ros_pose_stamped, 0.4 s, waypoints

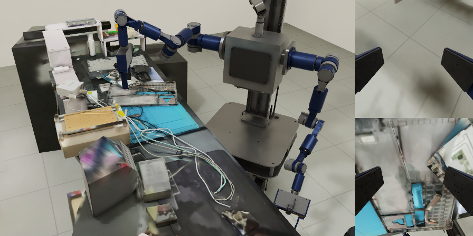R 561 -471 75, 0 0 -100, -89 -45 0, 86. L 561 387 -487, 72 1 -69, 3 -100 2, 86. Base. Head -58 29. Camera 1791 510 865, -73 -42 -54, -49 87 0
right_pose: {position: {x: 0.5614, y: -0.4715, z: 0.0746}, orientation: {x: -0.851, y: 0.524, z: 0.000, w: 0.000}}
right_gripper: {position: 0.0859}
left_pose: {position: {x: 0.5613, y: 0.3871, z: -0.4871}, orientation: {x: 0.919, y: 0.015, z: 0.393, w: 0.002}}
left_gripper: {position: 0.0860}
base: {forward: 0.0000, left: 0.0000, turn_left: 0.000}
head: {pan: -1.020, tilt: 0.498}

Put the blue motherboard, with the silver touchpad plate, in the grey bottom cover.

right_pose: {position: {x: 0.5080, y: -0.5833, z: 0.0808}, orientation: {x: -0.778, y: 0.629, z: -0.004, w: -0.001}}
right_gripper: {position: 0.0860}
left_pose: {position: {x: 0.5611, y: 0.3872, z: -0.4873}, orientation: {x: 0.920, y: 0.014, z: 0.393, w: 0.002}}
